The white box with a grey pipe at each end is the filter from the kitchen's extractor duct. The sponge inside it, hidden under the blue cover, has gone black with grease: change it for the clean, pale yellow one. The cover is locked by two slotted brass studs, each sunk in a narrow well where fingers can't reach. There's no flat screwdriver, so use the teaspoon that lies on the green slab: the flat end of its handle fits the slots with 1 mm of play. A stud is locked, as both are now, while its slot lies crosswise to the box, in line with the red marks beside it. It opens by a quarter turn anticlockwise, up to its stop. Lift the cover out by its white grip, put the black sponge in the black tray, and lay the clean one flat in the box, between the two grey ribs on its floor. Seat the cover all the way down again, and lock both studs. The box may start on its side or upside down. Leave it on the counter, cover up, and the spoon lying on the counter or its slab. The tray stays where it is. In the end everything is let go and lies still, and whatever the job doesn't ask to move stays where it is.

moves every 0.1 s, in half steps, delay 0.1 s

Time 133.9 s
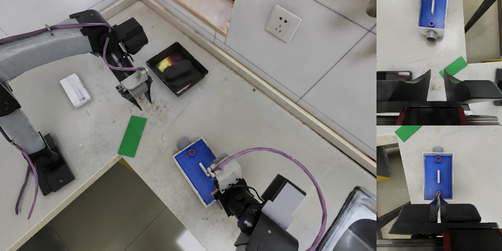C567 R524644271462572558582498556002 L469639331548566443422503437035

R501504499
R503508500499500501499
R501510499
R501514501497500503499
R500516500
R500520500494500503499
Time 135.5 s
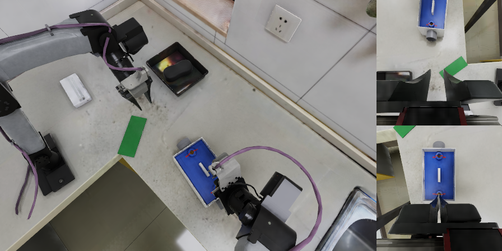C567 R524650271460573555582502557002 L469639331548566443422503437035

R497508497
R497504497
R497504497
R497504497
R497504497
R497504497
R497504497
R497504497
R500504497
R498504496
R497504497
R501502499500518500499
R504502498500534500499
R507502493496550502499
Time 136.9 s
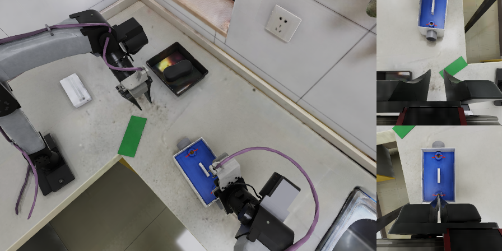C567 R524650272462571559585501553002 L469639331548566443422503437035

R507504490493556502499
R507504490490560502499
R507502490487564502499
R508502488487566502499
R508502488489568503499
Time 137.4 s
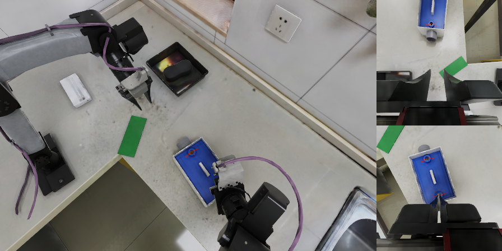C567 R525650272484571569597500523002 L469639331548566443422503437035

R510502487490568504499
R511502486492568503499
R511502486492568503499
R511502483493570504499
R511502483494570503499
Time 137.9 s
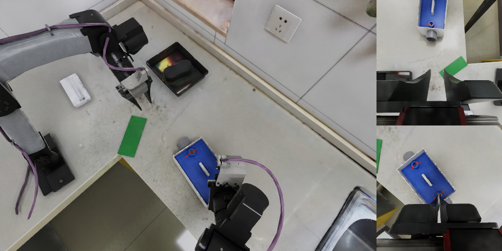C567 R525650272508572569599501487002 L469639331548566443422503437035

R511502483494570503499
R512500484496570502499
R512500484497570500499
R512500484500568500499
R511500483500568500499
